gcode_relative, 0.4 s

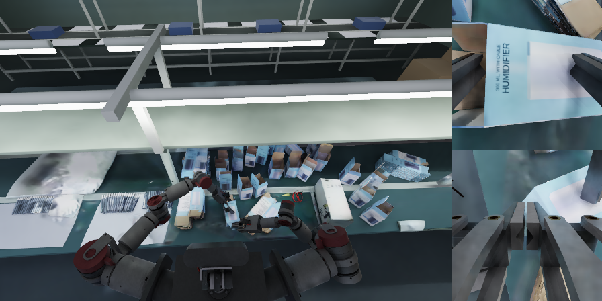R 252 -75 103, 20 63 -75, 95 -30 0, 2. L 381 -68 68, -17 -53 -83, -95 -13 28, 82. Camera -96 -27 1210, 65 -1 -76, -3 -100 -1

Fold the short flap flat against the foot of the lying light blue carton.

T1 G91 G1 X-6.1 Y1.9 Z-16.3 A3.0 B-1.1 C-1.6 S0.7
T2 G91 G1 X0.0 Y0.0 Z0.0 A0.0 B0.0 C0.0 S82.3
